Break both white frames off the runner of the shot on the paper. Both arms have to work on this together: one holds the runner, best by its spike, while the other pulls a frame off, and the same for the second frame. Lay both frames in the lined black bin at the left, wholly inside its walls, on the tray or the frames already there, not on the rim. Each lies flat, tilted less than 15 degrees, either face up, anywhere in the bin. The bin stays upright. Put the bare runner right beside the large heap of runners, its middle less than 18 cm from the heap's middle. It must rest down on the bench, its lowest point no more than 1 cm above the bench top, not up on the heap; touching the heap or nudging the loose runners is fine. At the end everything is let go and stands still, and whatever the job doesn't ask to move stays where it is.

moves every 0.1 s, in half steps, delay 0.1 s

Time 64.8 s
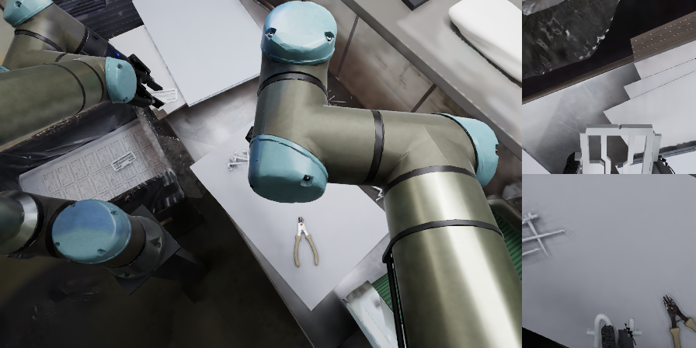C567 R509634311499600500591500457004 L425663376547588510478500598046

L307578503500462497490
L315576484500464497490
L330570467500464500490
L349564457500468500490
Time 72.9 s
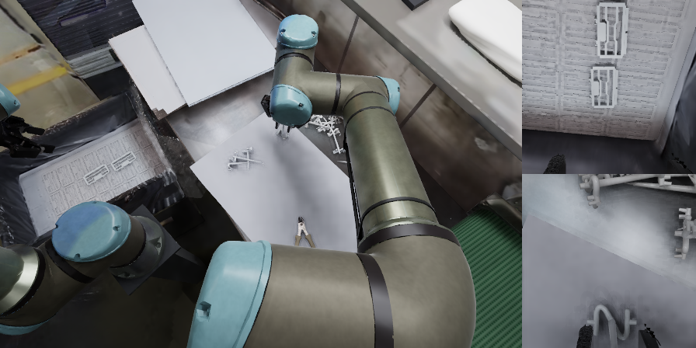C567 R518675361500600499591500458031 L351682353540587530439500580066

R500382503
R499402502
R499422502
R500458500
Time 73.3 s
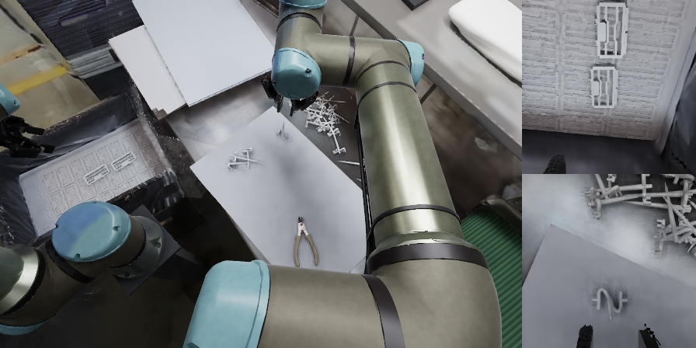C567 R518657361500600499591500458031 L351682353540587530439500580066

R500478500
R500492500
R499494502
R499494502
R499494502
hold
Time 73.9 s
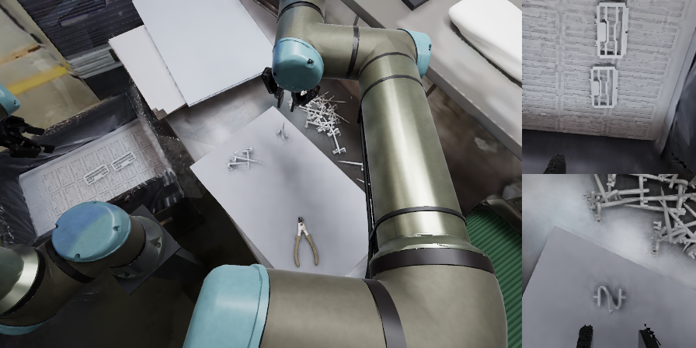C567 R518653361500600499591500457031 L351682353540587530439500580066

hold
hold
hold
hold
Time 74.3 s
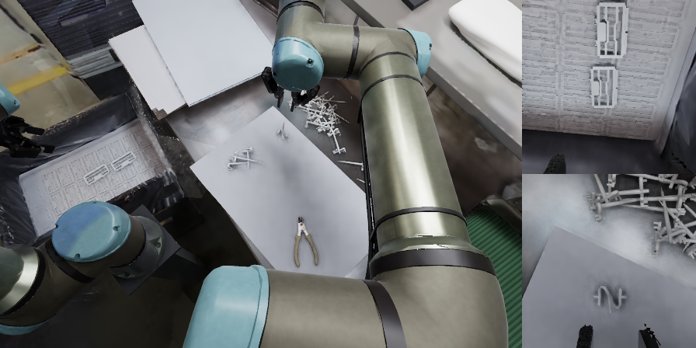C567 R518653361500600499590500457031 L351682353540587530439500580066

hold
hold
hold
hold
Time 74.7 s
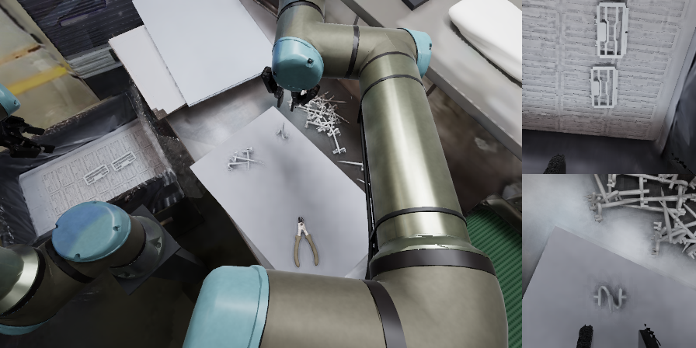C567 R517653361500600499590500457031 L351682353540587530439500580066

hold
hold
hold
hold
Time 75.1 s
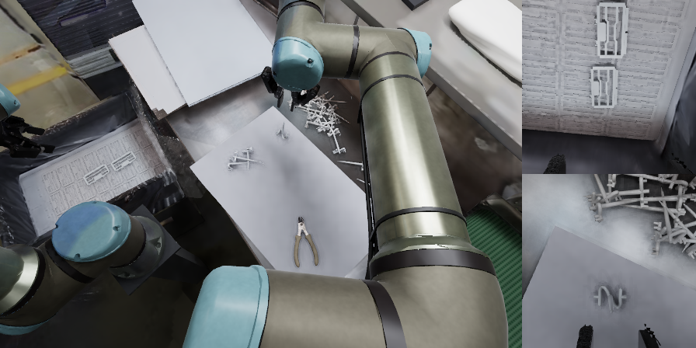C567 R517653361500600499590500457031 L351682353540587530439500580066

done
